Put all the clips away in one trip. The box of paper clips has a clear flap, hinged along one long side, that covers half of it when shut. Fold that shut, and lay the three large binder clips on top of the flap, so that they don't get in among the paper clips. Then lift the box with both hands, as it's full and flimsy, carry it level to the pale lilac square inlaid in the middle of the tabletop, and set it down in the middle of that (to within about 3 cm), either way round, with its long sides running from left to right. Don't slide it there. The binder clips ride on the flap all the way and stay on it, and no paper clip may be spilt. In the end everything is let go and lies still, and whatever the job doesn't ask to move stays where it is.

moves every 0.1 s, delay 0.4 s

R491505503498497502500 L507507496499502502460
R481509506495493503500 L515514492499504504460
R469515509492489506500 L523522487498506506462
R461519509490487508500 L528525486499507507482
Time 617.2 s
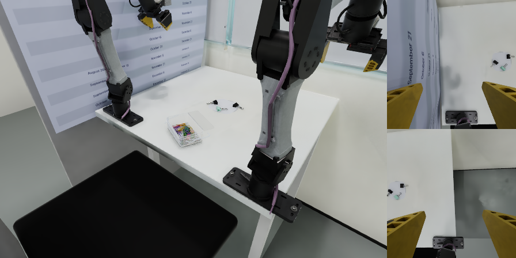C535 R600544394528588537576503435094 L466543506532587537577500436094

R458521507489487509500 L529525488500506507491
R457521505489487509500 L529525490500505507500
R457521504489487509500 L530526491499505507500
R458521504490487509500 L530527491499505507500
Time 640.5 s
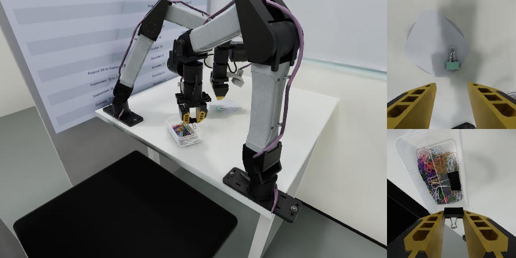C535 R499598405498600501597501524028 L526602456500600499509499400049

L503510497
L503508497
L503506498
L503505497
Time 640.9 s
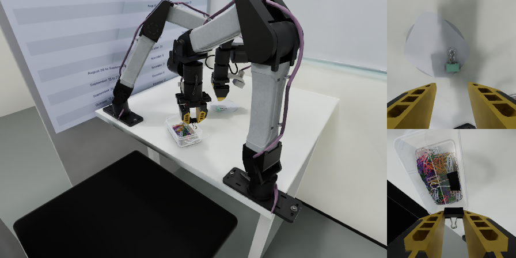C535 R499598405499600501597501524028 L527603456500600499508499400049

L502505497
L502504497
L501502498
hold
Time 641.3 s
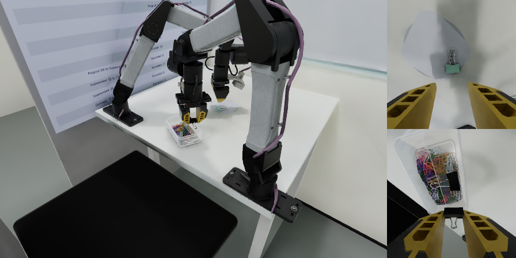C535 R499598405499600501597501524028 L527604456500600499508499400049

hold
hold
R503507501
R505513502500499499500
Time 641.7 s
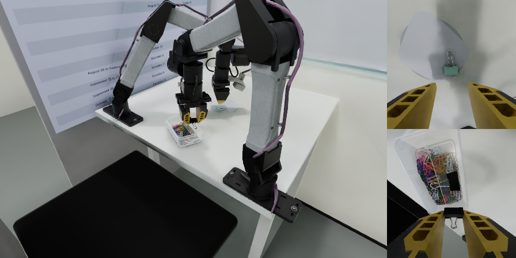C535 R499598405499600501597501524028 L528605455500600499506499400049

R505516503
R503515505
R500514506
R499514505
R499509504500499501514 L501512501
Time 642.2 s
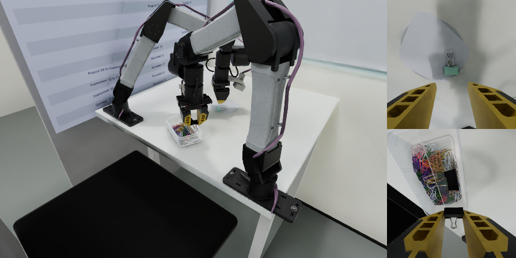C535 R500600404500600500597500524028 L528605455500600500506500400049

R499505504500499500508 L502525501500499500500
R499496503 L501531501
R499488503 L503532501
R499476503 L505525501
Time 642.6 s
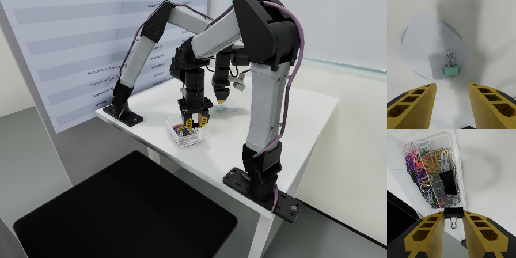C535 R501603405499600501597500524030 L528605455500600500506500400049

R499465503 L506519502
R505468498501507501500 L505511501500499498473
R512475491501515501500 L503506501500499498473
R518484486501522501488 L501494501500498499485
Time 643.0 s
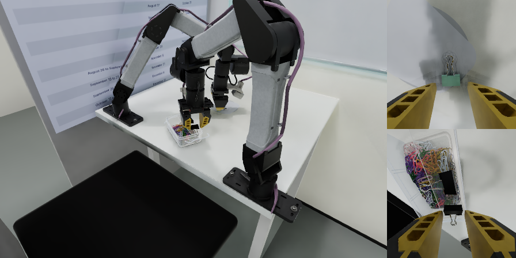C535 R501602405500600501597500524036 L527614455498600499506499400049

R520492485501526501488 L500482500500499500495
R521498484501528501494 L494471495500497500495
R520500486501529502500 L490461491500495499495
R519499488503529503500 L481458483500493499505
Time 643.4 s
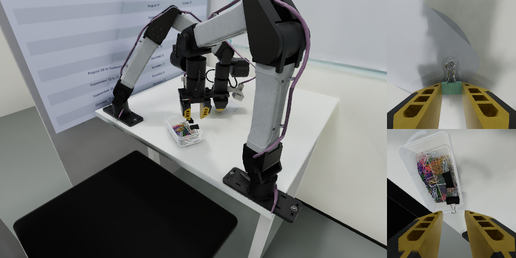C535 R502593405498600504598501518033 L528616455499600500506500400027

R517499490503529503500 L475454478500491497500
R516499490504529504500 L468460475500489498500
R516499491504530504500 L465467474500488499500
R517500491504530504500 L465473474500487500500
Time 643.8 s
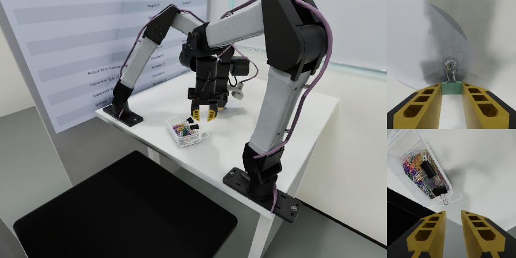C535 R509592400498600505600503492024 L526613453498600500507500400027

R517500492503530504500 L465476474500486500500
R517501492503529504500 L464478474500486499500
R517501492503529505500 L464478474500486498500
R516501491503529505500 L464480474500486498500
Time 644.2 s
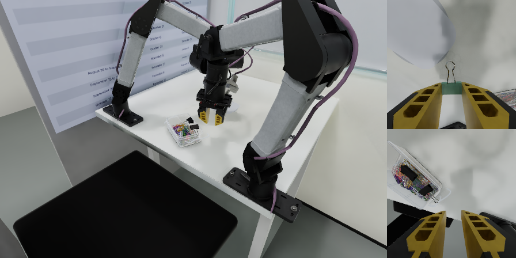C535 R515591395496600509594506465024 L518603445499600500513500401027

R516500491503529506500 L465481474500486498500
R516500490502528506500 L465485475500485499500
R515501490501526505500 L467487478500486499500
R511501492500520504500 L474489484500487499500
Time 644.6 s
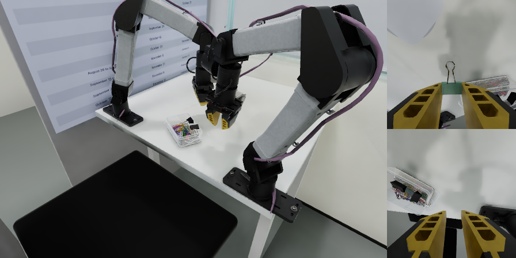C535 R522592391495599513580512441024 L508599436499600501522501402027

R508502492499517504500 L479492487500488499500
R508502493499515504500 L482494490500490499500
R507501493499514504500 L482496490500491499500
R505500493498512504500 L485495492499492499500
